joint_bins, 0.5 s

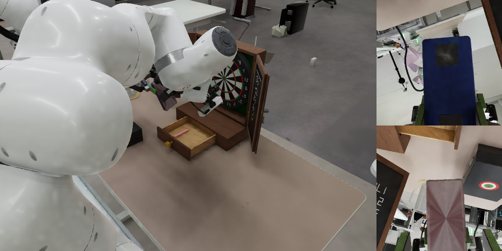R joints 10 -20 19 -135 61 134 74, 427 -43 268, 13 71 -69, -96 -7 -26, 72. L joints 18 -20 -40 -142 -105 113 -37, 425 20 259, 13 -96 -24, 97 6 25, 51. Camera -81 -697 720, 54 61 -58, 75 -66 0

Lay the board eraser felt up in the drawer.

133 147 137 131 135 149 124 225 128 128 128 128 128 128 128 34
